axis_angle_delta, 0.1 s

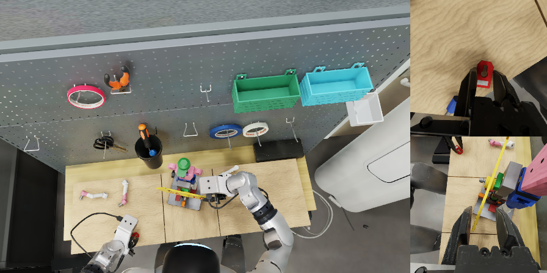R 266 5 235, -14 70 -70, 98 18 -2, 31. L 124 245 52, 35 -20 -92, -51 -86 0, 24. Camera 75 -10 1257, 36 2 -93, 8 -100 1

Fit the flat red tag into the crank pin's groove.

right position: 0.0 0.0 0.0; rotation: -0.12 0.55 0.83 0.1; gripper: 3.0
left position: -0.2 0.1 -0.2; rotation: 0.35 0.84 0.42 1.1; gripper: 1.8
